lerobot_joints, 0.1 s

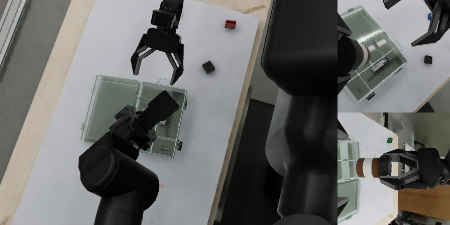R joints -38 -56 85 -97 -34 -15 31, 297 -59 179, -1 91 -43, 100 1 0, 84. L joints -68 51 -105 -126 4 34 -39, 295 53 183, 0 -41 -91, -84 50 -22, 59. Camera 176 216 1103, 7 -22 -97, -96 -29 0
{"right_j1.pos": -38.4, "right_j2.pos": -56.4, "right_j3.pos": 84.7, "right_j4.pos": -96.8, "right_j5.pos": -34.3, "right_j6.pos": -15.1, "right_j7.pos": 31.3, "right_grip.pos": 79, "left_j1.pos": -68.5, "left_j2.pos": 51.1, "left_j3.pos": -104.9, "left_j4.pos": -126.3, "left_j5.pos": 3.9, "left_j6.pos": 34.0, "left_j7.pos": -38.8, "left_grip.pos": 55}

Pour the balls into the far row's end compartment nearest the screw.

{"right_j1.pos": -38.4, "right_j2.pos": -56.4, "right_j3.pos": 84.7, "right_j4.pos": -96.8, "right_j5.pos": -34.3, "right_j6.pos": -15.1, "right_j7.pos": 31.3, "right_grip.pos": 80, "left_j1.pos": -68.3, "left_j2.pos": 48.7, "left_j3.pos": -104.5, "left_j4.pos": -125.7, "left_j5.pos": 4.5, "left_j6.pos": 35.7, "left_j7.pos": -38.6, "left_grip.pos": 37}
